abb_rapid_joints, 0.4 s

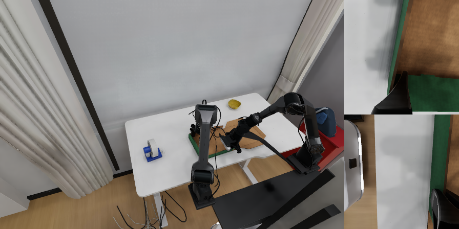R joints 53 121 -63 1 25 -40, 206 15 40, 6 15 -99, 100 6 6, 2. L joints -24 129 -79 7 52 45, 338 171 34, -13 13 -98, -96 -28 9, 74. Camera -323 530 961, 70 -20 -69, -28 -96 -1
T_ROB_R: MoveAbsJ [52.6,121.2,-62.6,1.3,25.4,-39.8], vmax, fine, tool0;
T_ROB_R: g_MoveTo 2.5;
T_ROB_L: MoveAbsJ [-24.4,129.2,-78.8,7.5,52.4,44.6], vmax, fine, tool0;
T_ROB_L: g_MoveTo 73.8;

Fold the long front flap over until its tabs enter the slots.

T_ROB_R: MoveAbsJ [52.5,121.7,-62.0,1.2,25.8,-38.8], vmax, fine, tool0;
T_ROB_R: g_MoveTo 0.0;
T_ROB_L: MoveAbsJ [-35.4,118.5,-51.9,59.4,29.3,0.3], vmax, fine, tool0;
T_ROB_L: g_MoveTo 89.3;
